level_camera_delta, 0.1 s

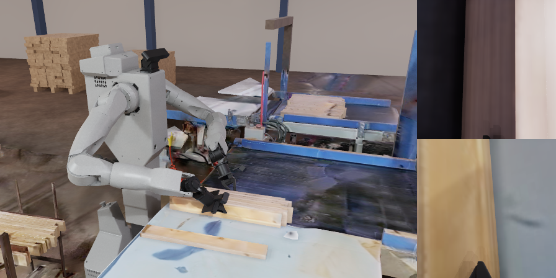R 68 844 1388, 69 70 18, -31 52 -80, 0. L 120 840 1551, 38 71 -59, -25 -54 -80, 0. Head -10 43. Camera 877, 0 34 94, 100 0 0

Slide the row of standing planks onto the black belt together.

R510497544507495499500 L501493506497503501500
